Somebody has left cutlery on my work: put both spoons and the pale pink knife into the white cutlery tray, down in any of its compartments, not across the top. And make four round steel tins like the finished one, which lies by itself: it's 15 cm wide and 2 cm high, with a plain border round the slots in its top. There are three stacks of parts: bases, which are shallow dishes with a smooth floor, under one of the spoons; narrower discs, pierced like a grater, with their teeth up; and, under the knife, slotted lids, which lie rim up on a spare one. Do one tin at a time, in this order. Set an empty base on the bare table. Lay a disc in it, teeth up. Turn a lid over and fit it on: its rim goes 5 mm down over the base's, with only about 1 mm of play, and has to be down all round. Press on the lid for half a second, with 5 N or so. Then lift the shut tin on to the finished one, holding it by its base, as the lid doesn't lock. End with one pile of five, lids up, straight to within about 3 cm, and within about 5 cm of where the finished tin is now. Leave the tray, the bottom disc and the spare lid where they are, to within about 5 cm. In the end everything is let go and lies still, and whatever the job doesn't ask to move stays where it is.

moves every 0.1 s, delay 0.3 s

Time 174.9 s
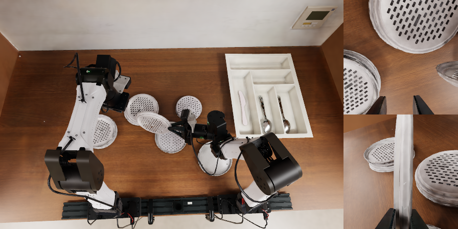C569 R503704312405526515525541588012 L459693326508599506597493475022

R517487503440512497490 L517538475496483506500
R516488505453511495490 L514535477497483506500
R514490508465509494490 L512532479497484507500
R510498508482505496490 L510529482498485507500
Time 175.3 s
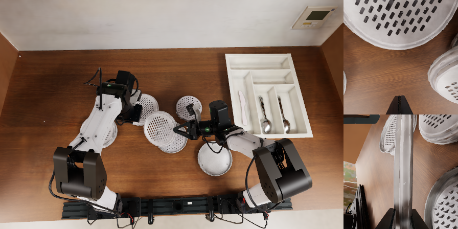C569 R508705310408539500537588530012 L469706319507600501599493486000

R507507508493503498490 L509528483498486507500
R506511505497502500490 L502523487498488507500
R505510504 L497519490498490507500
R505505504 L492514495499492507500
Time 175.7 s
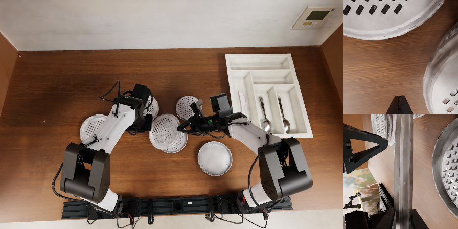C569 R511705311411544493544590501012 L477716312506600499600494497000

R505503502 L490512496499494507500
R505502502 L489510498499496507500
R505502502 L489509498499497507500
R505502502 L489509498499498506500
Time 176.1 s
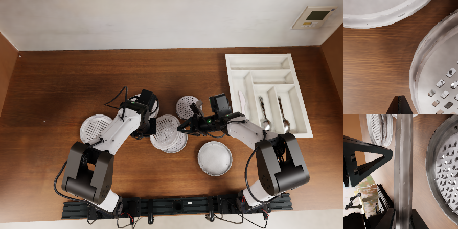C569 R511707311411544493545590500012 L479718310506600499600494503000

R505502502 L490509498499498506500
R504502500 L491508498499498505500
R502502498 L493505499499499504500
R501502497 L496502500
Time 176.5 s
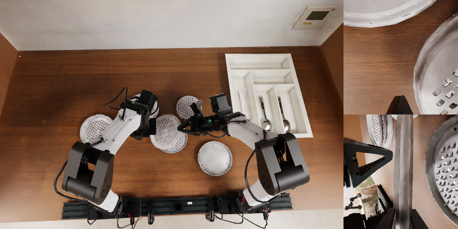C569 R512707312411544494544590500012 L478719310503600498600497504000

R501501497
R501500498
hold
hold
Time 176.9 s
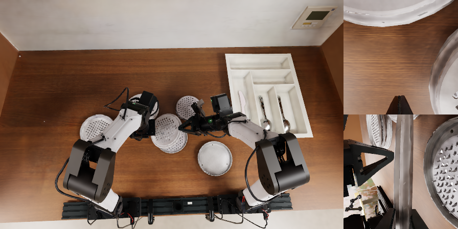C569 R512707312410544495544590500012 L476720310500600498600500505000

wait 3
R500503499 L502503500
R500505498 L503507500
R500511497 L505514500
R499516497 L507520499
R499517497 L509521498
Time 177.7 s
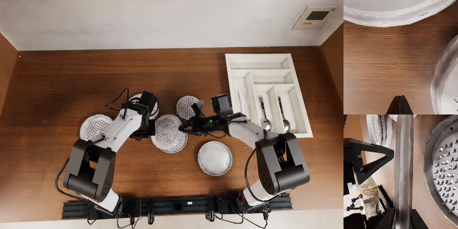C569 R512708311410544494544590499012 L476721310500600498600501505000

R499516497 L510519497
R499510498 L510514498
R499507499 L510512498
R498503500 L508509498
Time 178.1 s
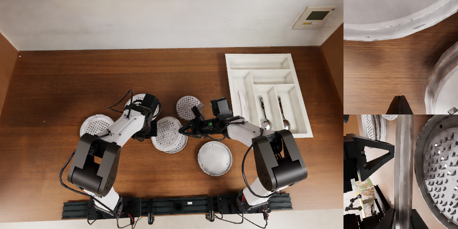C569 R513713310410544494544590500012 L478727311500600498600501505000

R498502501 L506507498
R498502501500500499540 L504504498
R498502501500500499540 L503502499
R498503501500500500540 L503501499
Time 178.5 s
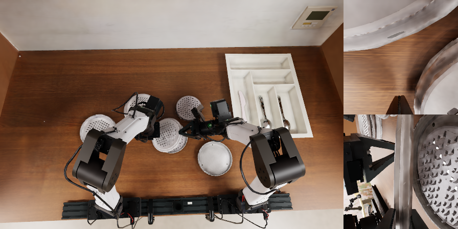C569 R513714310410544494544590499012 L480731310499600497600501505000

R498504501500500500540 L503501499
R499504500500500499535 L503501499
R499504499500500499516 L502501499
R499504500 L501501499
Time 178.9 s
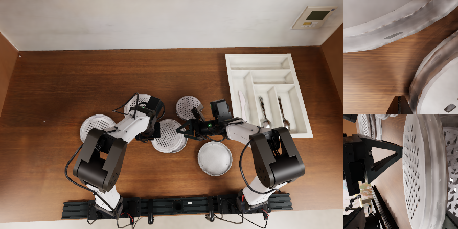C569 R513715310410544494544590500078 L481731310499600497600501506000

R499505500
R499505500
R499504500
R501503500
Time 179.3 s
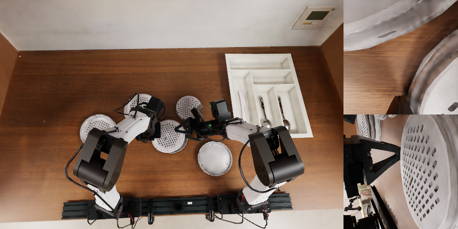C569 R513716310410544494544590499093 L481731310499600498600501505000

R504502500
R509502500
R515501501
R518500503504498499460 L503500500
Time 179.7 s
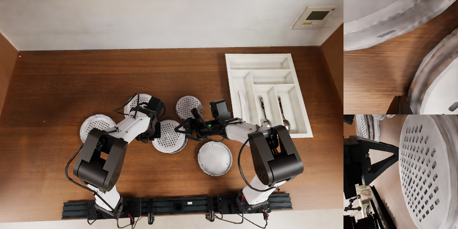C569 R513716310410544494544590499093 L481731310499600498600501505000

R519500506507495498460 L505500500
R519501512514489495475 L509500501
R519502518520485493493 L511499502
R520506520525482491500 L513497504
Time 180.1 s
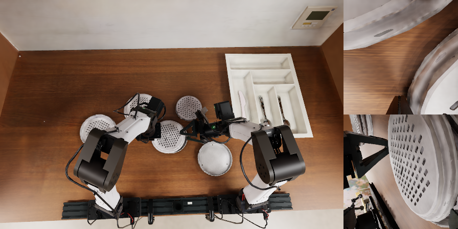C569 R519718307412546491547588493054 L482731310499600497600501505000

R521509519526480489500 L515495507
R522512517525480488500 L513495508
R522512517524481487500 L510495508
R518511514520484489500 L506495507
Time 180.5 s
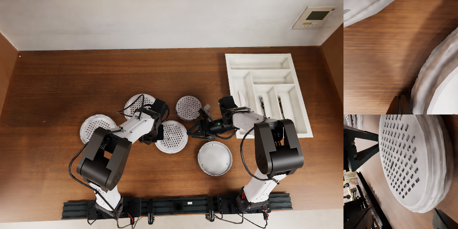C569 R525719310416553484552585508048 L485733308499600496600502504000

R515509512516488491500 L505495507
R510506510511492493500 L503493507
R507503509507495495500 L501492507
R505501508505497496500 L498486508
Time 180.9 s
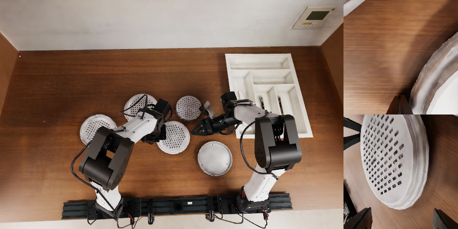C569 R530722312424562481556577531048 L486733309499600496600502505000

R504501508504498497500 L496480508
R503501508503499498500 L500472509503500498500
R503500507502499498500 L505464513505500498500
R502500506 L518464516507500497500
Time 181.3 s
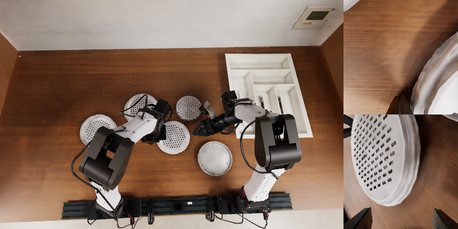C569 R531723312426565481556574536048 L486732307497600494600503505000

R501500504 L530469517507500496500
L538477513506499497500
L538485511504498498500
L531492508502498499500
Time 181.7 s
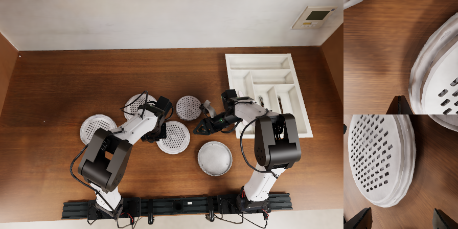C569 R532723314428566482557573538048 L489726309497600495600503504000

L524498506501497499500
L520499506501497499500
L518499507502498499500
L513497507
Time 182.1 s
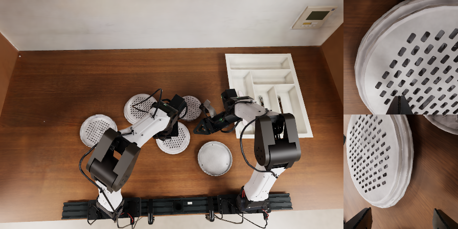C569 R532723314428567482557573538048 L500724310498600497600502503000

L508499507
L506500508
L506502508
L504501506
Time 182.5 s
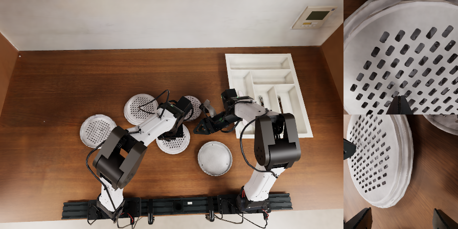C569 R532723314428567482557573538048 L503726309498600496600502504000

L503502505
L502503504
L502504504
L501505503
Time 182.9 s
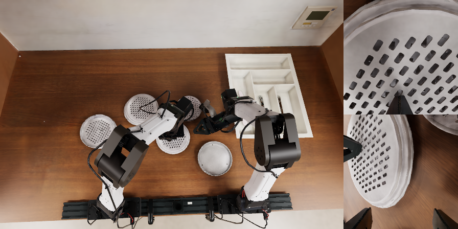C569 R532723314428567482557573538048 L504727310499600497600501505000

L501505502
L500505501
L500505501
L500505501
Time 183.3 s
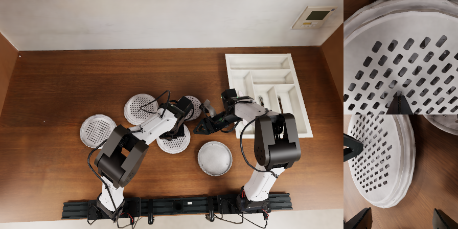C569 R532723314428567482557573538048 L504727311499600498600501505000

L500505501
L500505501
L500505501
L500505501
L500505501
L500505501
L500505501
L499505500
L499505500
L499505500
L499505500
L499501500
L499497500
L498488500499499498500
L497478500499499496500
L492467500500498486500
L489457503503497475500
L481450504508497463540
L480451501511499456540
R498501500500501500500 L479461494514504454523
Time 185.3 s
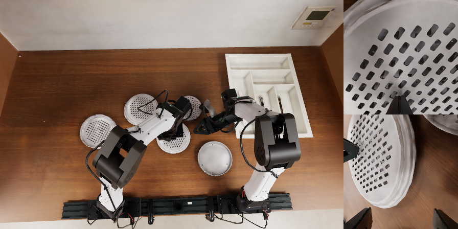C569 R532723314428567482557573538048 L502724310508600496599492509000

R496501500 L482468491519507454500
R492502499500502500500 L489484489518509463500
R488504499500503500500 L496496488515510472500
R485505496498504500500 L503507490510510482500
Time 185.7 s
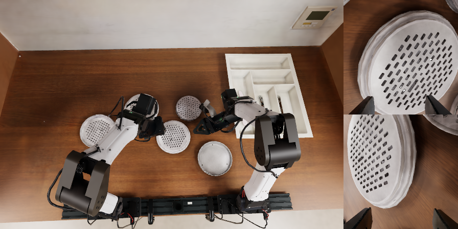C569 R532723315428567482557573538048 L491715312550585515585448511041

R482506491496504499500 L504513493506507489500
R485507490496504499500 L504518496503505494500
R489507490496503499500 L501521496501503497500
R494507490496502499500 L499517498502502498500
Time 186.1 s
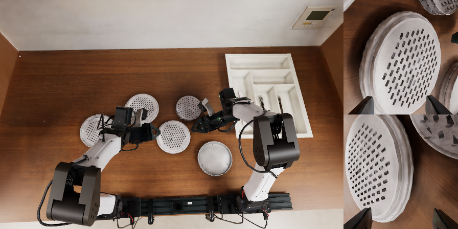C569 R528724317427567486558572538048 L490718310568570521572430499041

R497507492497501499500 L499513499502502498500
R498506491 L499507500502502498500
R498506490 L498503501
R498506490 L498498501502502499500
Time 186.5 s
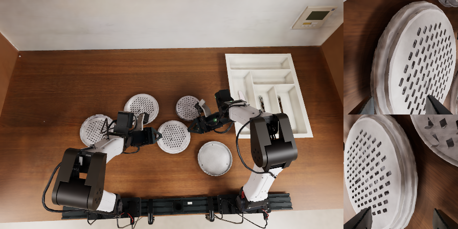C569 R526726317427567488560572535048 L491726309570569520571429498041

R498506490 L498496502503501499500
R498506490 L499495502503501499500
R498506490 L499495502503501499500
R498504492 L499495502503501499500
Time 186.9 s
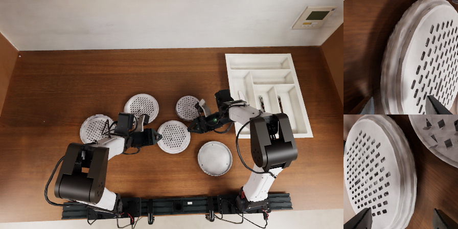C569 R526726317427567488560572535048 L491728309570569519571429498041

R499502497 L499495502
L499495502
L499495502
L500495502
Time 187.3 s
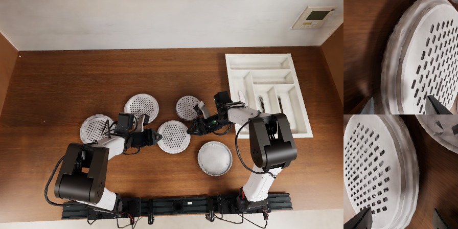C569 R525727315427567486560573534048 L490728309570569519571429498041

L500495501
L500496501
L500497501
hold
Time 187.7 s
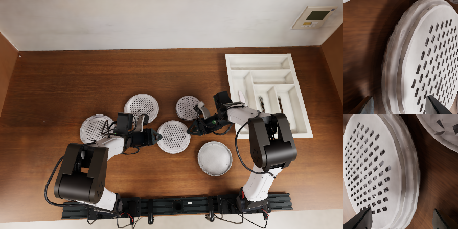C569 R525727315427567486560573534048 L490728309570568520570429496041

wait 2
R498501498 L501500499
R496501497501498499500 L503501498499501500500
R494501494500497499500 L505502496499502501500
R493500494501497499500 L507502495499503502500
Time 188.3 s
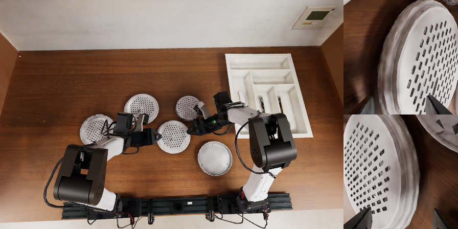C569 R525727315427567486560572534048 L490727309571568520570429495041

R493500495501497499500 L508503495499503502500
R494500495501497499500 L509503494499504502500
R494499496501497499500 L508503494499503502500
R495499497 L507503495499503502500
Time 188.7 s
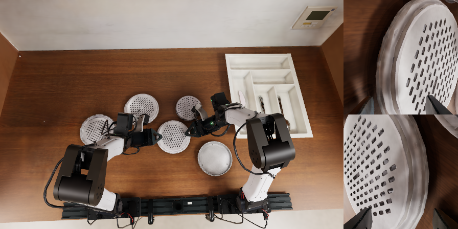C569 R523728312428568483559572536048 L491727308571568519570429494041

R496499498501498499500 L506503496499502502500
R496499498 L505503496499502502500
R496499498 L505502496
R496499498 L505502496
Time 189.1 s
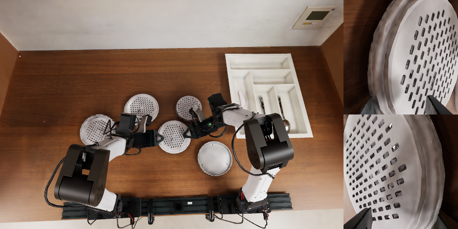C569 R521728311429568482559572537047 L493727307571568517570429493041

R497499498 L505501497
R497499498 L505501497
R497499498 L505501497
R498499498 L505501497
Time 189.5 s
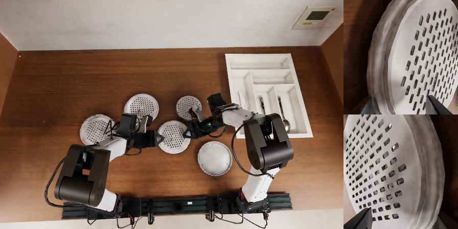C569 R521728311429568482559571538047 L493728307570569517571430493041

R498499498 L504500497
R498499498 L504500498
R498499498 L504499498
R496497498501498501500 L504498499
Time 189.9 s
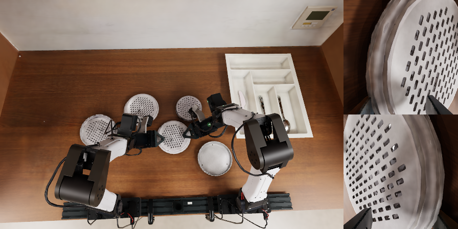C569 R521728311429568482559572537047 L493728307569570517572431493041

R494494498501498502500 L505497500500502498500
R490489497500497505500 L507493501501503496500
R485483497500497509500 L509490503502503495500
R484477497500497511500 L510485505503504493500
R482472496499497514500 L511481506504505490500
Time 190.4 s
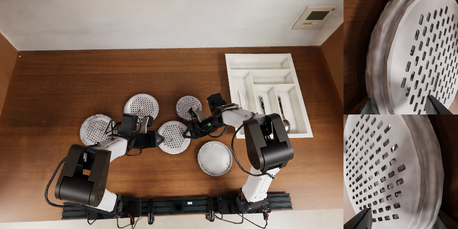C569 R521728311429568482559571537047 L493728306569570516572431493041

R481463502501497515500 L511473507505506489500
R480454509504498517500 L511465508507507488500
R479449512505498517500 L511461511508506488500
R480446512506498517500 L511459513509505489500
R481450509505498516500 L512463511508505490500
R482455506504498516500 L512466509507506490500
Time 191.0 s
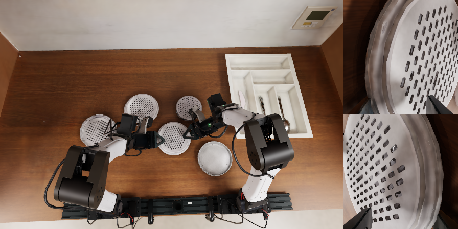C569 R521726311429567481559572536047 L493726305571569515570429493042

R482459506504498516500 L513471509507506490500
R482463506503498516500 L512474509507505490500
R481464506503498516500 L512476509507505490500
R481465506503498515500 L512476509507505490500
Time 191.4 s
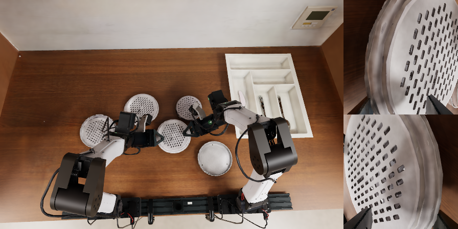C569 R521722311428567482558572537047 L493722306571568515570429492042

R482465506503498515500 L512476509507505490500
R482465506503497515500 L512476509507505490500
R481465506503497516500 L512476509507505490500
R481465506503497516500 L512476509507505491500
R482466505503497516500 L512476509507505491500
R482466505503497516500 L512476509507505491500
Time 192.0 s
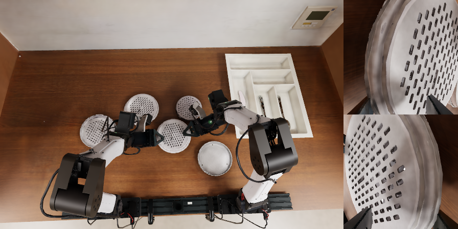C569 R521721312428567482558572537047 L493722306572568515570429492042

R482467505503497516500 L512476509507505491500
R482467505503497516500 L512476509507505491500
R483469500502498515500 L511475510507505491500
R485471496500498514500 L511474510507505491500
R481463499501497514500 L508468512507505491500
R478456502502497514500 L505463514507505491500
R471452508502497514500 L499457520509504491500
R466452513502497513500 L494454524510504492500
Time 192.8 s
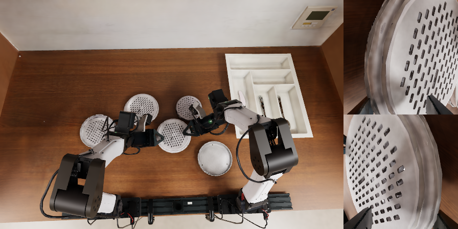C569 R521720312428567482558573537047 L493721305572568514570429493042

R461452516501496512500 L489458528509504492500
R459453518501497511500 L486463530508505492500
R457459519500497511500 L484467531508505491500
R458466516498497510500 L485473530507505491500
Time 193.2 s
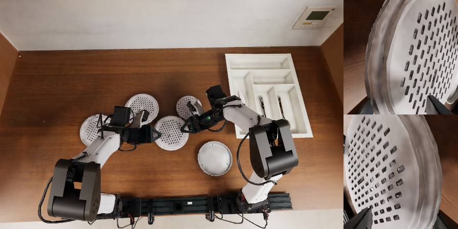C569 R516713315428566482557573537047 L489713309572568513569428494042

R457470515497496509500 L484476530507505491500
R456470516498496509500 L483475531508505492500
R454471518498496509500 L481476533509505492500
R454472517498496509500 L481477533509505492500
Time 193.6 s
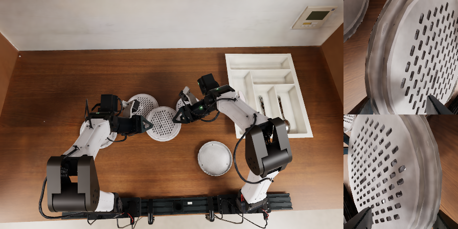C569 R507706323427566483557573539047 L480707316572568513569427495042

R455475516498497508500 L482480533508504491500
R456477514498497508500 L483482532508504491500
R455479514498496507500 L482484532508504491500
R454481515497496507500 L481486532508504492500
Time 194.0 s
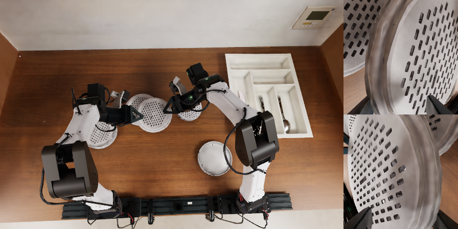C569 R498703331427566483556573540047 L470703325572568514569427495042

R455487513498496507500 L482492532508503492500
R459491510498496508500 L486497529508503492500
R467491502498495507500 L494498520507503492500
R473493497498495508500 L500502513505503492500
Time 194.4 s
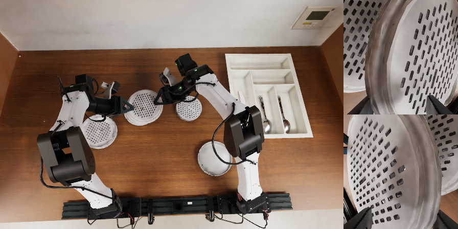C569 R488701340427566483557572540047 L461702334573567515568427493042

R476493495499495508500 L504504509504502492500
R477493495500495508500 L505506508503502492500
R477490494500495508500 L506504506503501492500
R479489492500495508500 L507502506503501492500
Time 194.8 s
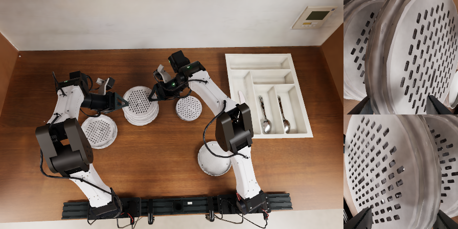C569 R484705343428567483558572538047 L457705337573566515568427491042

R480489490499495509500 L508501504502501492500
R480491488498494508500 L509502502501501492500
R481494484496494508500 L509504501501501492500
R482497483496494508500 L509505500501501492500
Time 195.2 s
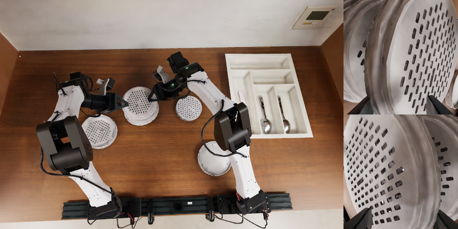C569 R484707344428567484558572538047 L456706337573566515568427490042

R482498482495494507500 L510506499500501492500
R482496482495494507500 L510504500500501492500
R482492483496494508500 L509503501500501492500
R482492483496494508500 L509502501500501492500
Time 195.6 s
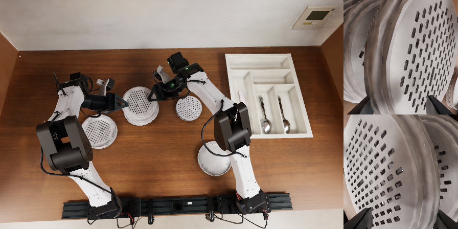C569 R484708344428567484558572538047 L457707337573566515568427491042

R482492483496494508500 L509502501501501492500
R482490484496494508500 L509501501501501492500
R482490485496494508500 L510501501501501492500
R483490485497494508500 L510501501501501492500
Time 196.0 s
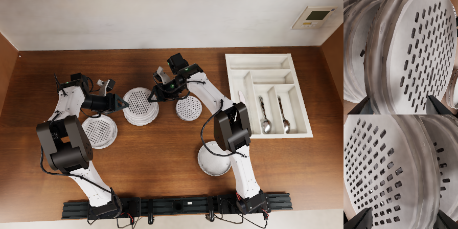C569 R484709344428567483558572538047 L456708337574566515568427491042

R483490486497494508500 L510501501501501492500
R483489486497494508500 L510501501501501492500
R483489486497494508500 L510500501501501492500
R483489486497494508500 L511500501501502492500
R483489486497494508500 L511500501501502491500
R483489486497494508500 L512500501501502491500
R483489486497494508500 L513500501501502491500
R483491487497494508500 L511503503501501492500
R483494487497495508500 L510505504501501492500
R482499487496495508500 L510511503500501493500
R482503487496495508500 L509516502500501493500
R483506486496494508500 L510519500499501493500
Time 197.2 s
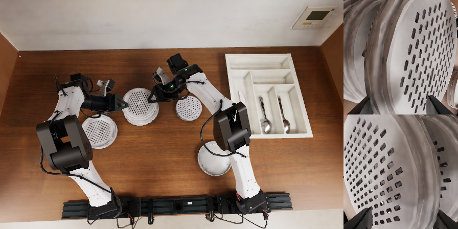C569 R484709344428567483559572537047 L456708337573566515568427491042

R483507485496494507500 L511520498499501492500
R484505485496494508500 L511517498499501492500
R483502486497494508500 L511514498499501492500
R483499486497494508500 L511510498499501492500
